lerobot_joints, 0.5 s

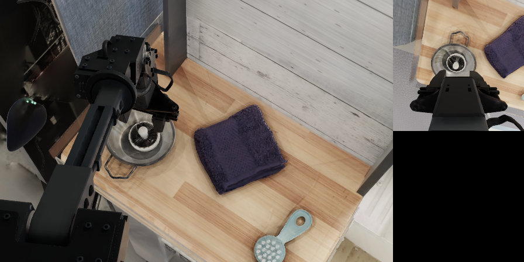R joints 28 11 16 1 62 8, 284 150 93, 1 0 -100, 32 -95 0, 42. Camera 61 -91 764, 34 23 -91, 57 -82 0
{"j1.pos": 28.2, "j2.pos": 11.5, "j3.pos": 16.1, "j4.pos": 1.0, "j5.pos": 61.6, "j6.pos": 7.5, "grip.pos": 75}

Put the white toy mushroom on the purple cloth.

{"j1.pos": 28.7, "j2.pos": 14.1, "j3.pos": 16.0, "j4.pos": 1.8, "j5.pos": 59.9, "j6.pos": 7.6, "grip.pos": 75}
